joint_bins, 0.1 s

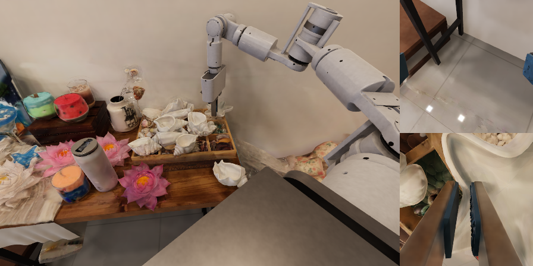R joints 10 57 6 -49 88 108 -10, 493 -465 78, -6 -2 -100, 46 -89 -1, 8. L joints -80 -90 106 -99 20 44 -22, 515 406 -263, 74 0 -67, 0 -100 0, 94. Torso joints 255. Base. Head -38 42. Camera 44 -35 510, 59 -46 -67, -61 -79 0

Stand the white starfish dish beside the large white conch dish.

132 128 128 130 128 132 126 0 128 128 128 128 128 128 128 255 128 128 128 128 128 128
